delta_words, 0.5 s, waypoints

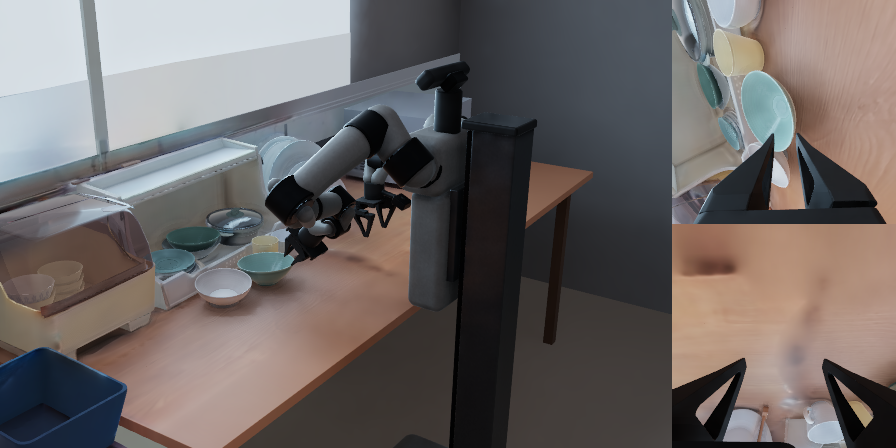R 109 762 2053, 3 100 -3, -59 0 -81, 89. L -114 768 1856, -51 75 41, 63 65 -42, 26. Base. Camera 858, 0 34 94, 100 0 0

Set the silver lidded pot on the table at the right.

L right 9 up 39 near 7 tipaway 0 open 1 B500500500
